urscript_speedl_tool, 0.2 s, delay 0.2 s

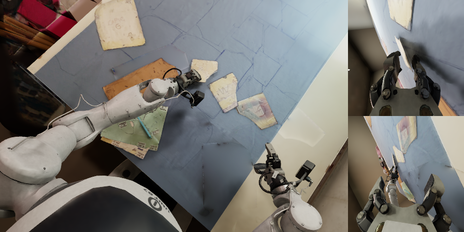R 335 750 35, -5 59 81, 4 81 -59, 110. L 100 850 389, 71 51 49, -41 86 -29, 28. Camera 882, 0 97 23, 100 0 0

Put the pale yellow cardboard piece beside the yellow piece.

speedl(in_tool([0.000, 0.000, 0.000, 0.00, 0.00, 0.00]), a=5) # right
rq_move(21) # right
speedl(in_tool([-0.020, 0.041, -0.106, -0.06, 0.02, -0.02]), a=5) # left
rq_move(172) # left
